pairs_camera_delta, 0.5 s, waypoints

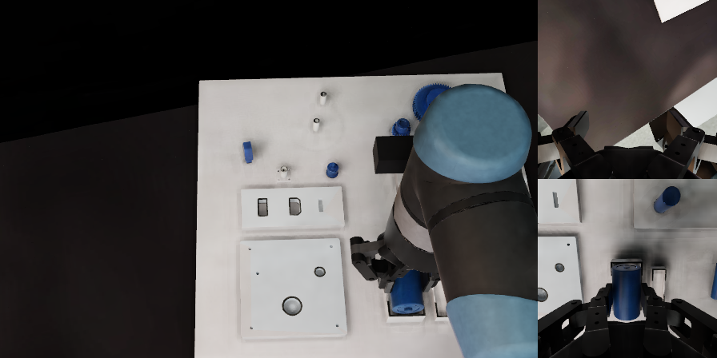R 143 102 779, 0 47 88, 100 -2 1, 31. L -244 171 454, 2 47 88, 92 34 -20, 85. Camera 789, 0 -47 -88

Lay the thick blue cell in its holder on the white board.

R: position x=+0 y=+3 z=+5 rotation rx=+0.1 ry=+0.3 rz=+0.4 grip=-30
